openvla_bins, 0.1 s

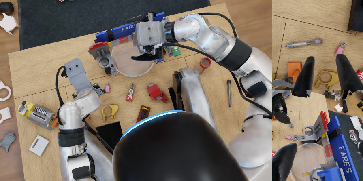R -7 -137 560, -81 1 59, -11 -98 -14, 85. L -150 -3 691, -16 -18 97, 90 -44 7, 32. Camera 942, 0 -22 -97

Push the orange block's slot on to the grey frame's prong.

128 128 128 128 128 128 255 125 136 130 117 131 127 92
